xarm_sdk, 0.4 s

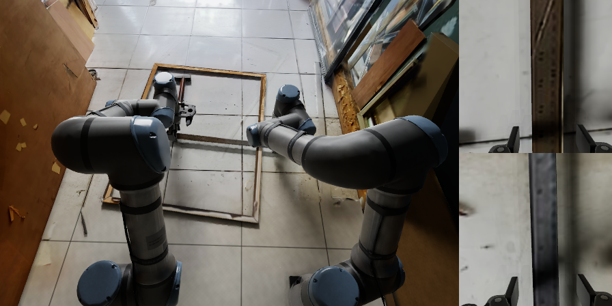R 586 -219 28, 0 0 -100, -100 9 0, 61. L 627 210 32, 0 0 -100, -100 9 0, 60. Camera -108 -19 1023, 55 0 -84, 2 -100 2
right.set_servo_cartesian([586.0, -218.6, 28.4, 179.8, -0.3, -95.2])
right.set_gripper_position(589)
left.set_servo_cartesian([627.4, 210.1, 31.5, -180.0, 0.1, -95.3])
left.set_gripper_position(578)

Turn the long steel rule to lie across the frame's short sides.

right.set_servo_cartesian([586.9, -218.0, 36.1, 179.8, 0.1, -95.2])
right.set_gripper_position(583)
left.set_servo_cartesian([627.5, 210.1, 39.0, -179.9, 0.2, -95.4])
left.set_gripper_position(582)
